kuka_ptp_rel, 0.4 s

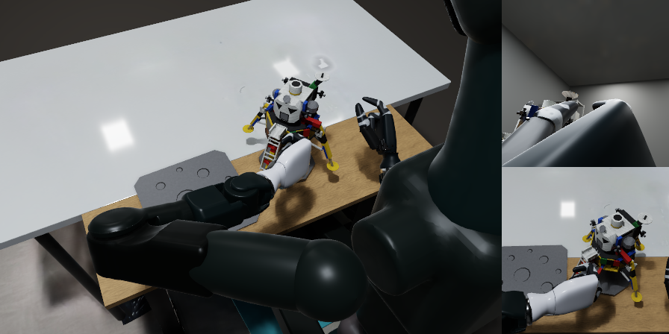R joints -3 -13 25 -12 -21 -10 -51, 387 -171 255, 62 34 70, 36 -92 13, 17, tips -31 63 213, -23 97 206, -28 67 143, -46 80 131, -69 89 130. L joints -58 50 -85 -32 109 1 -6, 374 18 175, 67 -47 -57, -36 -88 30, 10, tips 10 79 216, 3 111 213, 16 73 153, 34 84 140, 58 94 142. Camera -140 383 901, 56 -28 -78, -45 -89 0

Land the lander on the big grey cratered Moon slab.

R: GRIP(23.4)
L: PTP_REL {A1 -2.26, A2 1.56, A3 0.73, A4 -0.21, A5 0.86, A6 -0.46, A7 2.21}
L: GRIP(47.0)
L: SET_thumb({thumb_x -3.6, thumb_y -16.6, thumb_z 2.7})
L: SET_index({index_x -2.1, index_y 10.2, index_z 1.5})
